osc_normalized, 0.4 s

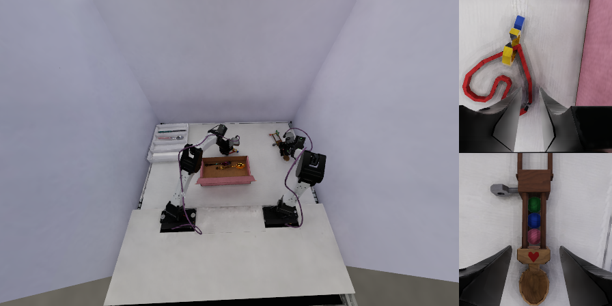R 435 -426 43, 74 5 -67, 17 -98 11, 63. L 438 0 20, 0 -57 -82, -100 -5 4, 22. Camera -167 16 957, 54 -3 -84, -3 -100 1

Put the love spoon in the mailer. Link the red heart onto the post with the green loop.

[0.001, 0.001, -0.002, 0.003, 0.004, 0.000, -0.34, -0.002, 0.004, -0.005, 0.000, 0.000, 0.000, 0.50]
